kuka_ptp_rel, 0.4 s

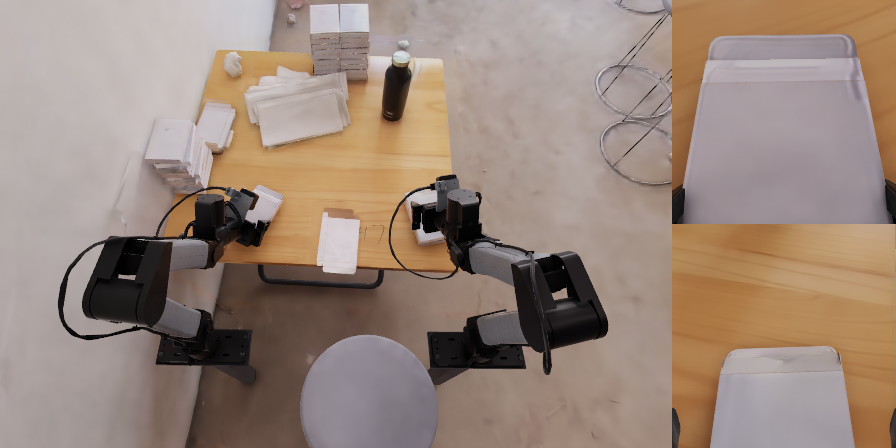R joints 13 78 22 24 1 1, 347 -231 82, 82 17 -54, 21 -98 0, 98. L joints -6 84 21 22 15 13, 326 231 37, 69 -33 -64, -44 -90 0, 86. Camera -177 -8 956, 47 2 -88, 1 -100 -1

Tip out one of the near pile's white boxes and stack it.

L: PTP_REL {A1 -11.28, A2 -10.68, A3 0.03, A4 -4.90, A5 -9.99, A6 -8.27}
L: GRIP(83.9)
